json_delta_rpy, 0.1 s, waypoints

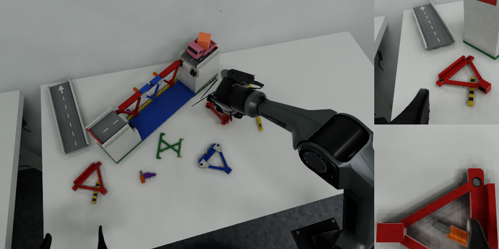R 434 -185 38, 26 -30 -92, -63 -77 8, 30. L 174 285 144, 93 -5 -36, -11 -98 -16, 100. Camera 98 54 740, 41 -11 -90, -26 -97 0

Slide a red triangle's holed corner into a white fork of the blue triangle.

{"right": {"position": {"x": 3.4, "y": -1.9, "z": -1.4}, "rotation": {"roll": 0.8, "pitch": -1.0, "yaw": 0.2}, "grip": 0.29}}
